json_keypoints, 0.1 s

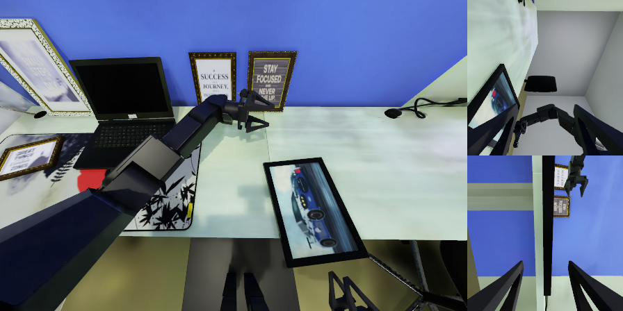R 117 -253 5, 98 20 0, 0 0 100, 59. L 545 -81 180, -21 -98 0, 0 0 100, 72. Base. Camera 219 25 495, 50 1 -86, 0 -100 -1
{"right": {"points": [-0.1, -277.4, 4.4, 117.4, -253.2, -34.9, 117.4, -253.5, 43.9]}, "left": {"points": [570.1, 36.7, 180.1, 544.7, -80.7, 225.9, 544.6, -80.5, 133.7]}, "base": [0.0, 0.0, 0.000]}

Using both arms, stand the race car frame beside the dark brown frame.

{"right": {"points": [1.9, -278.3, 1.4, 118.8, -256.4, -41.3, 120.5, -254.6, 38.3]}, "left": {"points": [570.1, 36.7, 180.1, 544.7, -80.7, 226.5, 544.6, -80.5, 133.1]}}
